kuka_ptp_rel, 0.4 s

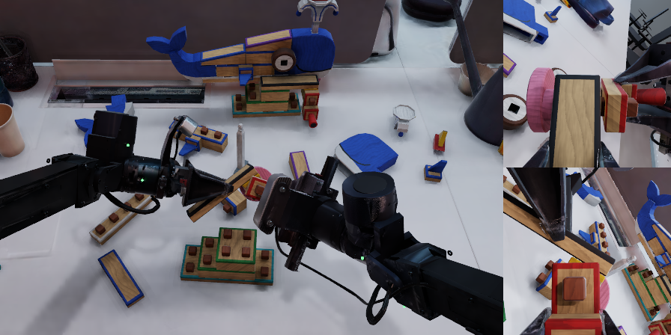R joints 28 93 50 22 -14 -50, 403 -38 166, 67 65 -36, 69 -34 64, 31. L joints -12 116 80 -6 66 0, 429 45 156, 9 -96 -26, -73 -24 64, 31. Camera 6 2 707, 64 0 -77, 1 -100 1

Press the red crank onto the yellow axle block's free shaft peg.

R: PTP_REL {A1 -0.36, A2 1.22, A3 -0.26, A4 -0.75, A5 2.22, A6 0.20}
R: GRIP(18.1)
L: PTP_REL {A1 -0.78, A2 -0.23, A3 -0.20, A4 1.94, A5 2.06, A6 -1.42}
L: GRIP(18.1)
